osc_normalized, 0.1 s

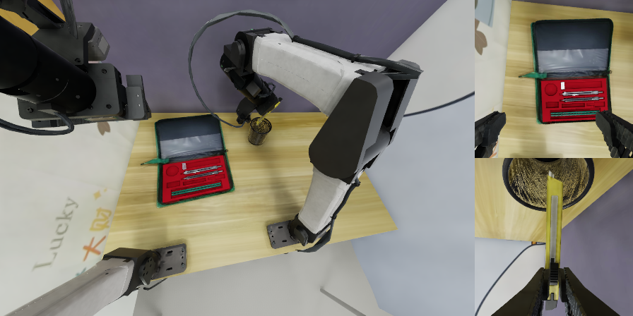R 409 -202 194, 27 -65 -71, 95 31 7, 7. L 276 178 317, 46 1 -89, 0 -100 0, 81. Camera 53 13 518, 44 -17 -88, -18 -98 9

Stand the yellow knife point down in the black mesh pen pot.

[0.007, -0.015, -0.004, -0.012, 0.004, 0.003, 0.96, 0.000, 0.000, 0.000, 0.000, 0.000, 0.000, -1.00]
